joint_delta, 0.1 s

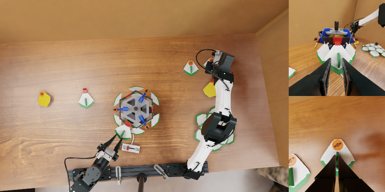R joints -19 144 118 -35 -2 -5, 568 -437 24, 49 -11 -86, -23 -97 0, 5. L joints -46 13 6 0 -8 -3, 196 86 184, 80 -59 -14, -59 -81 3, 26. Camera 271 -28 1115, 12 -2 -99, -4 -100 1

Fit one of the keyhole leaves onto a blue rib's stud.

R500499500501495502495 L494501508498487499501
